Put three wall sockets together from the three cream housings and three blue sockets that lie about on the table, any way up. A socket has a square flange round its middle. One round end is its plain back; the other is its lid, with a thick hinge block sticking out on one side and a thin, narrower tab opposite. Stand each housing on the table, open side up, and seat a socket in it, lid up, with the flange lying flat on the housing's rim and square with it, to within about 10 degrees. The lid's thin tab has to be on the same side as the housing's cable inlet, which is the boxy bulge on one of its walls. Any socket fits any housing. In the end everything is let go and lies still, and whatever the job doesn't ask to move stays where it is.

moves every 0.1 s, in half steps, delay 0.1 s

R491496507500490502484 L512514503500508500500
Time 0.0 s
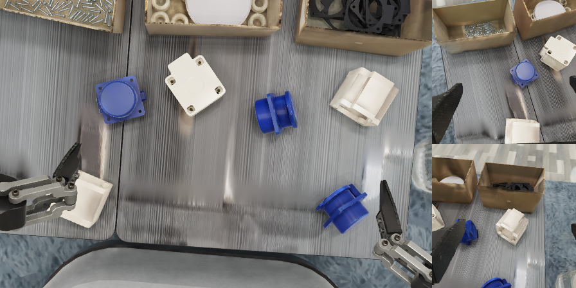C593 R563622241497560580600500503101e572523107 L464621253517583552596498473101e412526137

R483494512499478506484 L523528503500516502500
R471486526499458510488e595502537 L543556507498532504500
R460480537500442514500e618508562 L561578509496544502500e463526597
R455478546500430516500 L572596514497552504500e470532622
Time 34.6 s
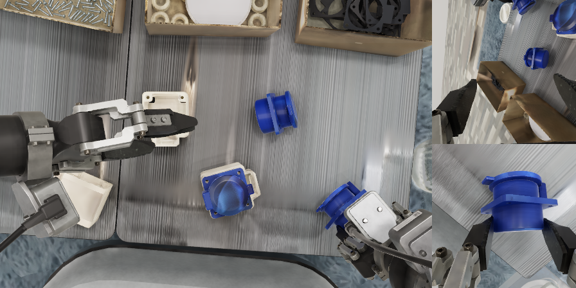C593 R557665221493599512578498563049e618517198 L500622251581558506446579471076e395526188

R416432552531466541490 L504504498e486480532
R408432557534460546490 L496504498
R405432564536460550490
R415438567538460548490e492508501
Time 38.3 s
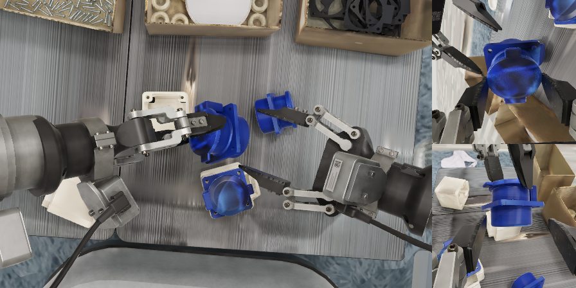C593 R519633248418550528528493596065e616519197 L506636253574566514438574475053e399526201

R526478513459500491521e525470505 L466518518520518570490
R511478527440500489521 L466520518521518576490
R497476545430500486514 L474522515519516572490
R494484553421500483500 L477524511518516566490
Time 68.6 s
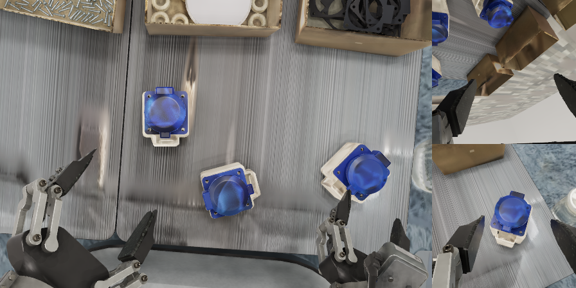C593 R556643228534574559587499451069e596537145 L488614240536572560437471572077e390510215

R502494496 L498494500
L502496502
hold
hold
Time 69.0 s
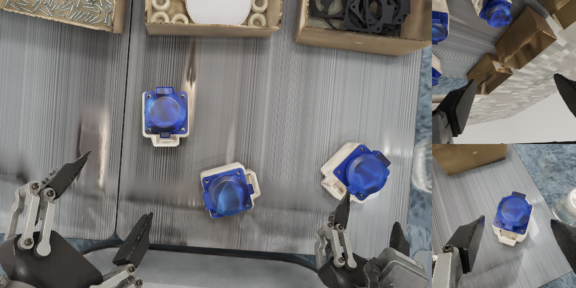C593 R556641228533574559587499451069e597536144 L488613240536572560437471572077e389509215

hold
hold
hold
hold
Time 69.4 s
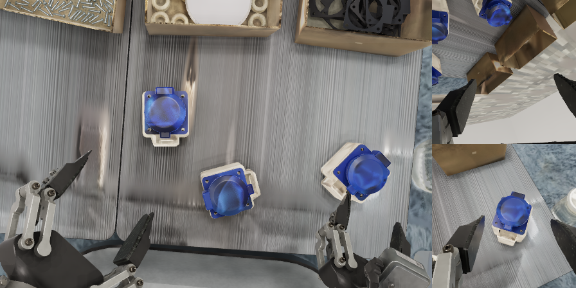C593 R556641228533574559587499451069e597536144 L488613240536571560437471572077e389509215

hold
hold
hold
hold
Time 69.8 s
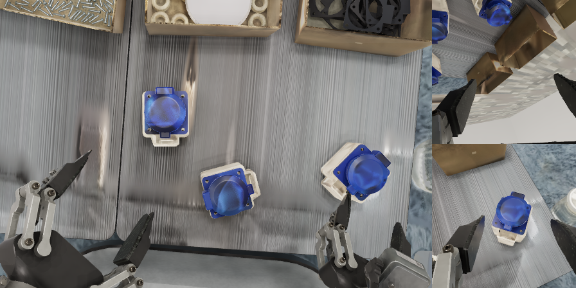C593 R556641228533574559587499451069e597536144 L488613240536571560437471572077e389509215

hold
hold
hold
hold
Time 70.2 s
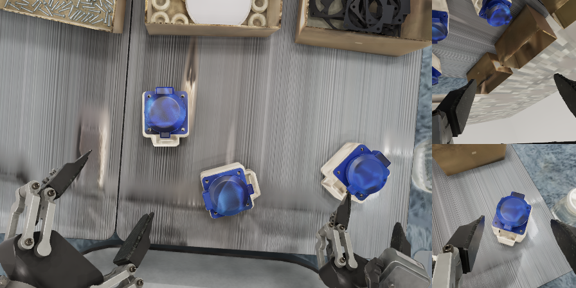C593 R556641228533574559587499451069e597536144 L488613240536571560437471572077e389509215

done
